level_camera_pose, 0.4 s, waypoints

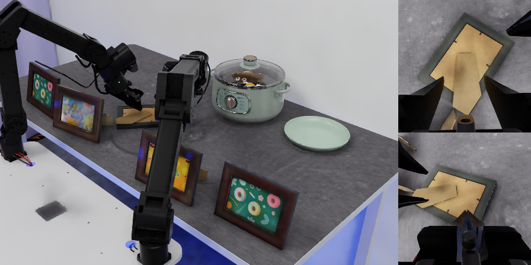R -91 704 1381, -48 72 50, 83 18 53, 0. L -210 706 1388, 36 87 35, 67 2 -75, 68. Camera 772, 0 50 86, 100 -1 0
R477676595452572550583518553000 L447677597536587535567502425068

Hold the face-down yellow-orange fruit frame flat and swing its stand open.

L448677596537586533565501424069
